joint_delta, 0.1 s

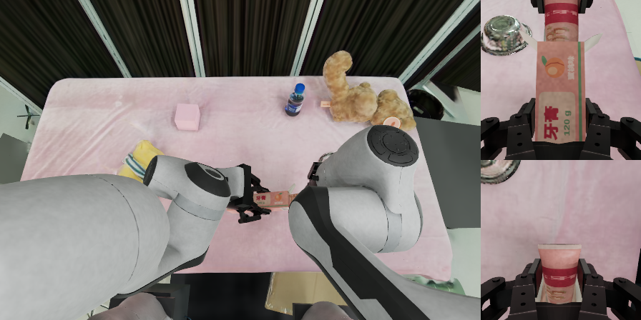R joints 10 -30 1 -168 7 139 47, 317 -181 187, 2 7 -100, -100 -6 -2, 35. L joints 5 -1 -40 -155 -100 142 99, 315 -71 133, 1 -74 -68, -100 -3 1, 42. Camera 154 -4 825, 37 1 -93, 4 -100 1

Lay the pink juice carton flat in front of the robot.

R511528516506515518532465 L500500500500500500500499
